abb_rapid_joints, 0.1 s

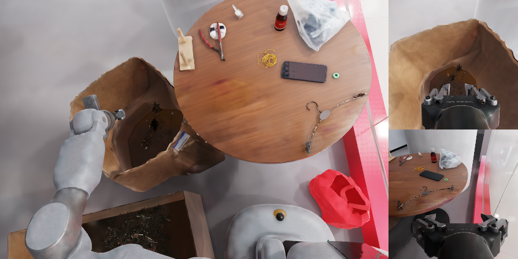R joints -122 72 72 135 20 -32 -39, 295 -341 186, 77 23 -60, 29 -96 1, 102. L joints 10 -10 57 -63 -100 36 -2, 498 685 69, 43 14 -89, 30 -95 -1, 36. Camera 161 202 1040, 26 17 -95, 4 -99 -16
T_ROB_R: MoveAbsJ [-121.5,71.8,71.6,135.1,19.6,-32.5,-38.6], vmax, fine, tool0;
T_ROB_R: g_MoveTo 101.8;
T_ROB_L: MoveAbsJ [10.5,-9.8,56.6,-63.5,-100.0,35.8,-1.8], vmax, fine, tool0;
T_ROB_L: g_MoveTo 35.6;

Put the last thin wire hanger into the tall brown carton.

T_ROB_L: MoveAbsJ [10.5,-9.1,56.6,-65.9,-100.7,35.5,-3.4], vmax, fine, tool0;
T_ROB_L: g_MoveTo 36.4;
